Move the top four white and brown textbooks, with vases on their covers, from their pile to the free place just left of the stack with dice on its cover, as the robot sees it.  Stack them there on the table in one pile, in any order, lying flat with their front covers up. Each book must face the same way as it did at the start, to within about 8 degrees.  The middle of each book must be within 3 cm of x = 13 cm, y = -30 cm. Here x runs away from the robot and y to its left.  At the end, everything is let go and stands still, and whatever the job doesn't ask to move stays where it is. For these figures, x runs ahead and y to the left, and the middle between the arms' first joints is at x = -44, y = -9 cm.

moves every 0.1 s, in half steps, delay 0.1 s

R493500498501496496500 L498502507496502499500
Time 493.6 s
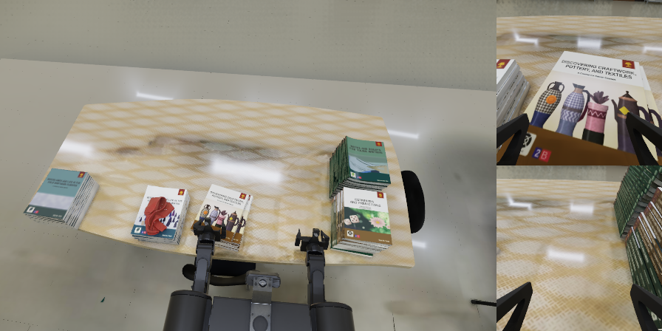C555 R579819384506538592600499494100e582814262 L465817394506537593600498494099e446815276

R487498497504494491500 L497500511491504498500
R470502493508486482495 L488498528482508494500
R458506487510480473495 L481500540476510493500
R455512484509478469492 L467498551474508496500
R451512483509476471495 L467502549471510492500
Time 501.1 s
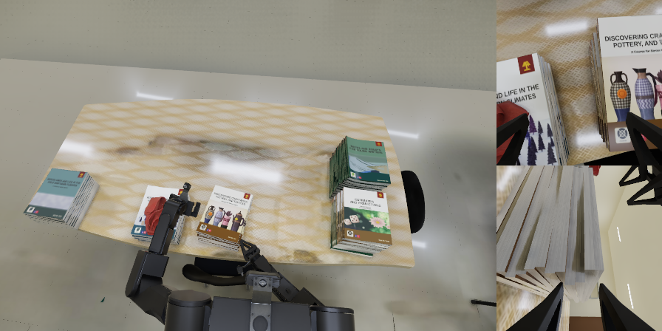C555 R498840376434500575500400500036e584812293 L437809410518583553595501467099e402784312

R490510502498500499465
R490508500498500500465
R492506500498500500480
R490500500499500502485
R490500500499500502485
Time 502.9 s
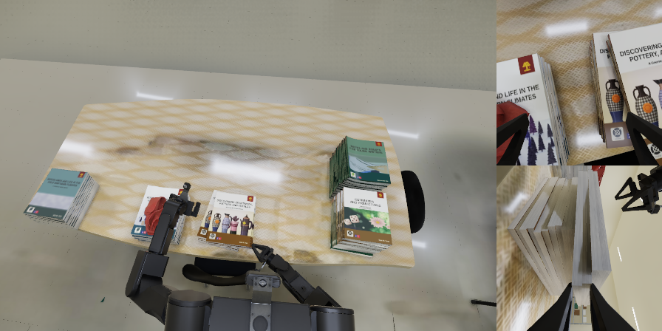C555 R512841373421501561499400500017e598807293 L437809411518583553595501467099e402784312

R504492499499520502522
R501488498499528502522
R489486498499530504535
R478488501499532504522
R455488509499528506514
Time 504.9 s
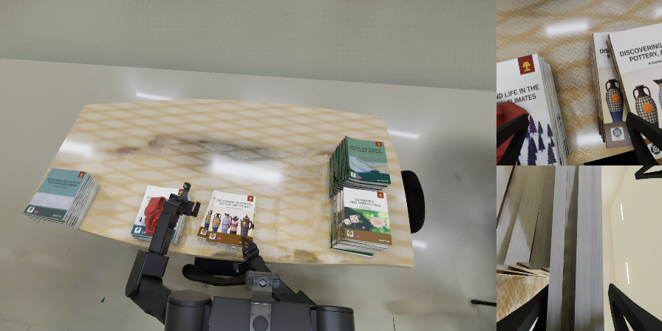C555 R501838379450501587499400501041e580813290 L437809411518583553595501467099e402784312

R499508504499504502460
R499502504499504502466
R499502504499504502467
R497502505499504502467
R499502504
R499502504
R497502505
R497502505
R499502504
R497502505
R499502504
R499502504
R497502505
R499502504
R499502504
R497502505
R497502505
R499492504500502502490
R499484504503502503490
R501462504508502506490
R499440502511502510490
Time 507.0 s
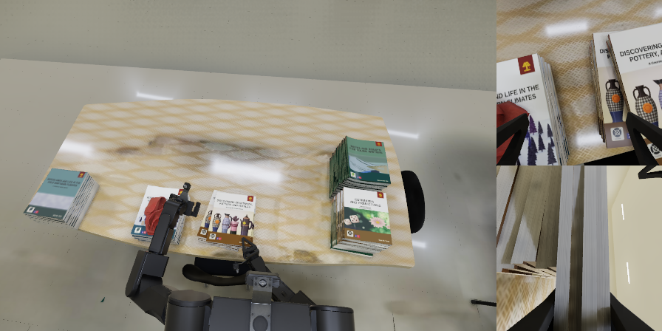C555 R501838379450501587499400501035e581813289 L437809411518583553595501467099e402784312

R497416503517502512490
R497394503523500517490
R498380509523500519490
R495364512526500523490
R508360517526500524490
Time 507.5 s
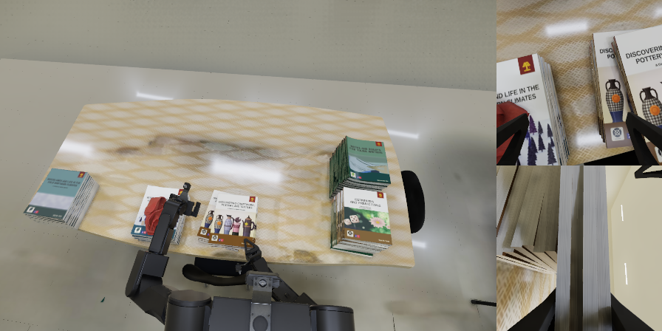C555 R504836377450501587497400499035e585813287 L437809411518583553595501467099e402784312

R524362521526502524490
R548372528524506521490
R563376532522510522490
R561380531524510521490
R556384530524508521490
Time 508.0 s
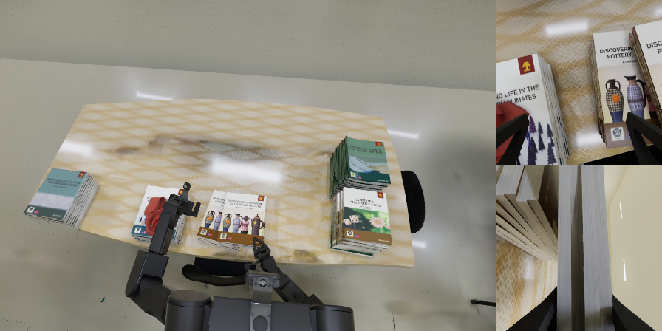C555 R518833378453500589497400499036e594811285 L438809411518583553595501467099e402784312

R554384526524506521490
R556382526525506519490
R537382526525506519490
R540384529525506519490
R548384528524506521490
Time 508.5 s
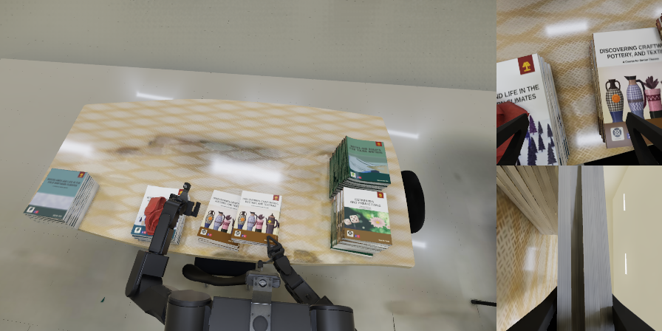C555 R533833380457502590497400500036e602807282 L438809411518583553595501467099e402784312

R562386528525508519490
R546390528527508516490
R546394530524508515490
R548398530525506517490
R562404528524506515490
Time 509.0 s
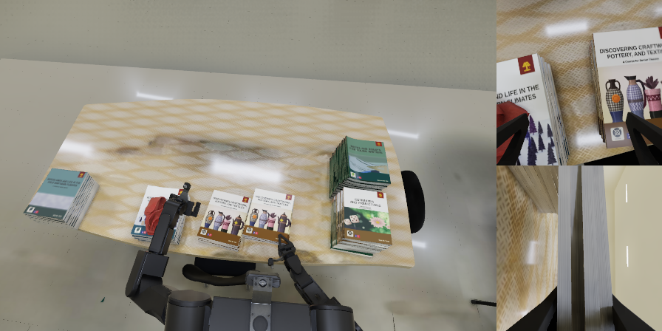C555 R546832381461502592498400501036e609804280 L438809411518583553595501467099e402784312

R546404530524508515490
R552418535524510513490
R557430532522508513490
R567440531521508509490
R553436531521508509490
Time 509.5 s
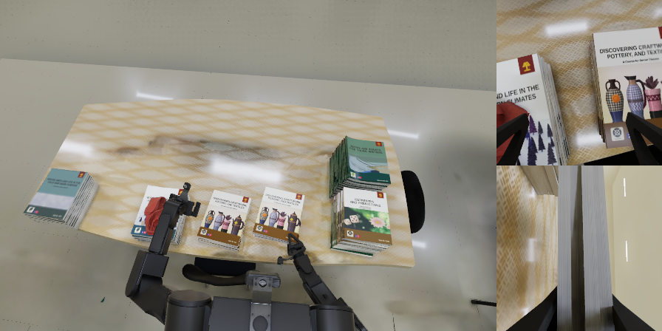C555 R559833383464500593500400500036e613802279 L438809411518583553595501467099e402784312

R561438533519510510490
R566438536521510511490
R570438537523510509490
R575444538522512507490
R576448541522512505490
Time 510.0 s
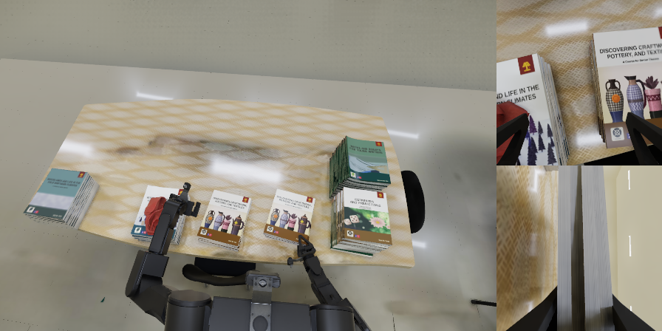C555 R573840383469503595500400503036e615801278 L438809411518583553595501467099e402784312

R557446542520508506490
R535440543518506506490
R517442543516504506490
R507446546512502505490
R504452544507504502490
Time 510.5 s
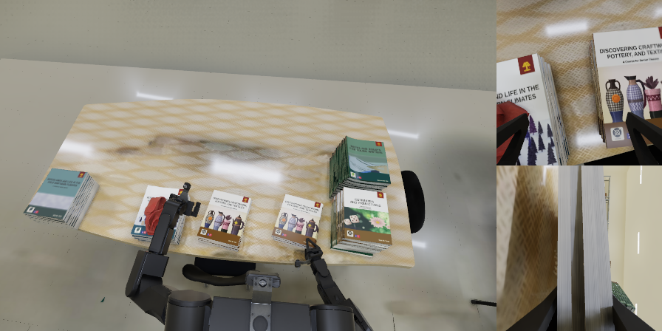C555 R581849383471511595497401510036e616800279 L438809411518583553595501467099e402784312

R502452541505504503490
R500452535505502503490
R502464524502500501490
R501472520498502500490
R501474520498502500490
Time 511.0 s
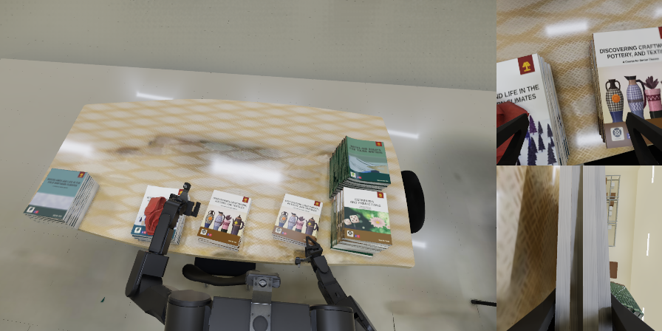C555 R581848385472517594495401516035e618799280 L438809411518583553595501467099e402784312

R500478518498502500490
R501488514496502501490
R501496512492502500490
R504498509492502500490
R506500509494502499490
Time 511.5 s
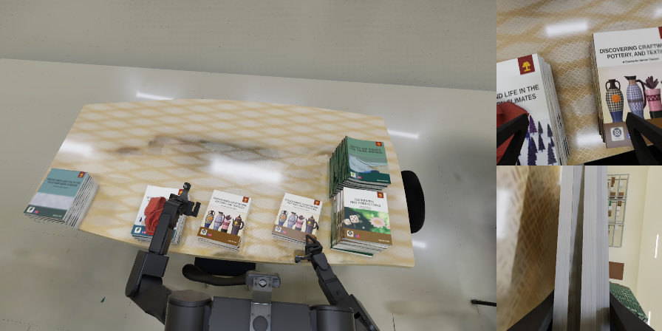C555 R581847387472523593494403522035e619797281 L438809411518583553595501467099e402784312

R506500507
R506500507
R505500505
R505500505
R505500505
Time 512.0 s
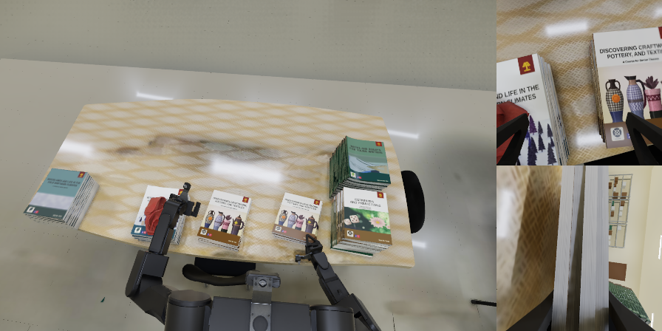C555 R581847387472524593493403523036e620797281 L438809411518583553595501467099e402784312

R505500505
R505500505
R505500505
R505500505
R505500503
R505500503
R505500503
R505500503
R505502503496502499490
R502504501489502497490
R502510500480502494525
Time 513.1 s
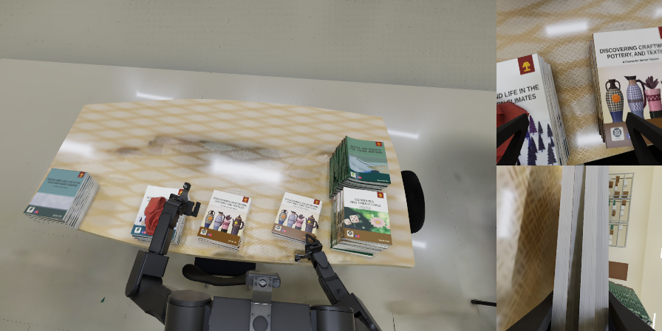C555 R581846388473526593494403525036e620796282 L438809411518583553595501467099e402784312

R501522496473500492525
R502534489471498491540
R496504499482498494525
R495480512491498496524
R497492503489498497513
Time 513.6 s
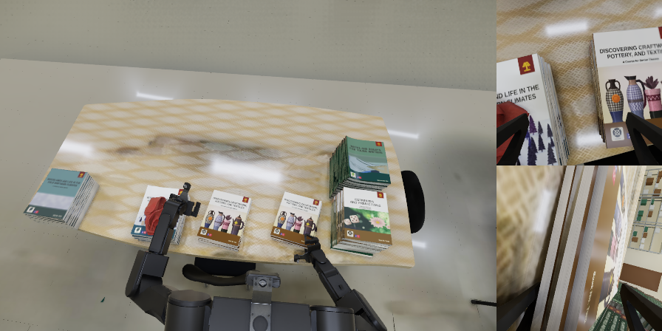C555 R581855386476551583487414549086e623794284 L438809411518583553595501467099e402784312

R503498485491498498510
R510504467495498497500
R516502449
R516504437
R513494435
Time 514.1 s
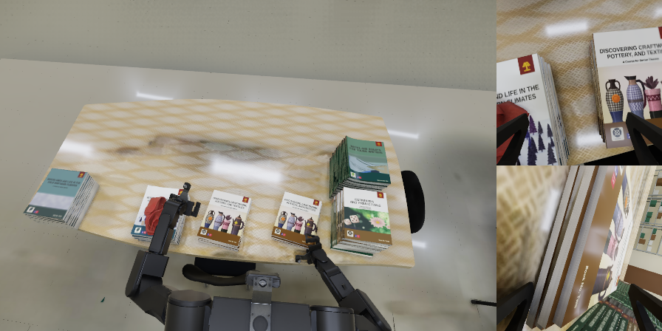C555 R583854380477555580484416552096e627790282 L438809411518583553595501467099e402784312

R513484441
R504464450499500502500
R501450454
R499434461500502502500
R499430463497504503500
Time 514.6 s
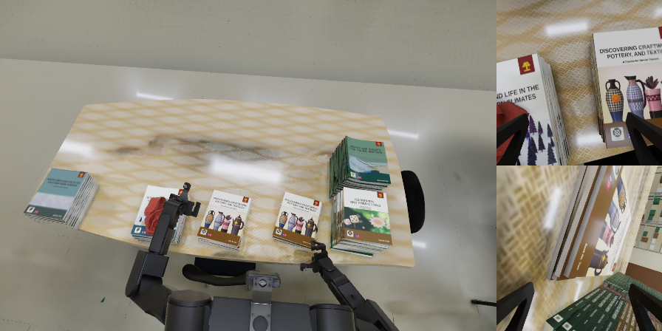C555 R588846370481557579485418555096e634784274 L438809411518583553595501467099e402784312

R494428465499502502500
R494428466500504502500
R493448471
R491464478499498502500
R494486485
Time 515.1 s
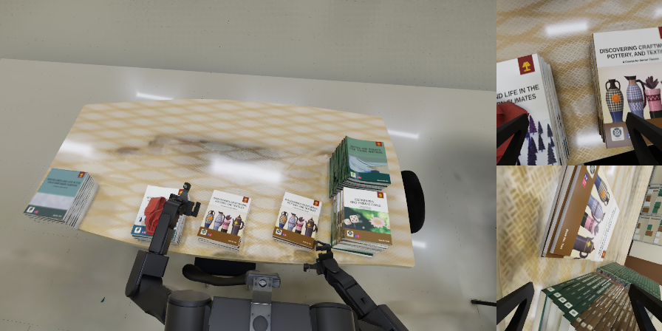C555 R589832365483560579487420558096e639776269 L438809411518583553595501467099e402784312

R496494491
R496502491
R496504491
R496504491
R496504491
R496504491
R496504491
R496502493
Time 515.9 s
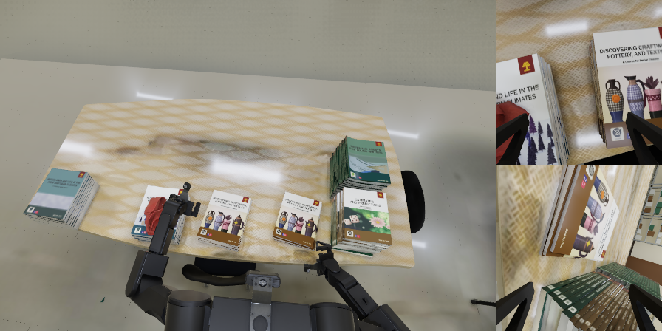C555 R588832364483560578487420559096e640775269 L438809411518583553595501467099e402784312

R497498497
hold
hold
hold
hold
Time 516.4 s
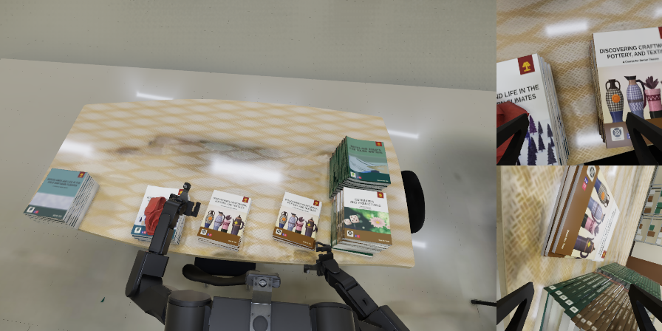C555 R588831363483560578487420558096e640775268 L438809411518583553595501467099e402784312

hold
hold
hold
hold
hold
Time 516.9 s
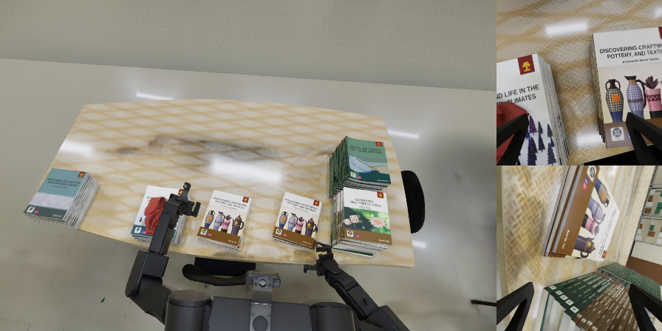C555 R588832363483560578487420558096e640775268 L438809411518583553595501467099e402784312

hold
hold
hold
hold
hold
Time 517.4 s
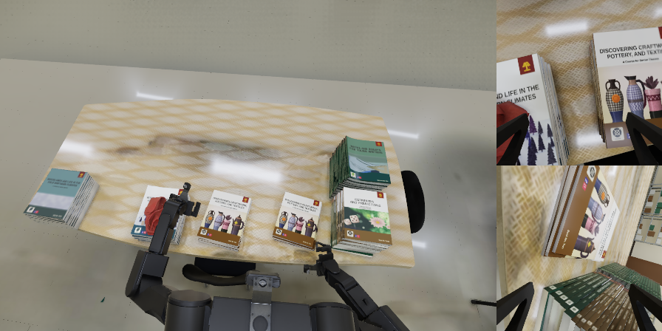C555 R588832363483560578487420558096e640775268 L438809411518583553595501467099e402784312

done
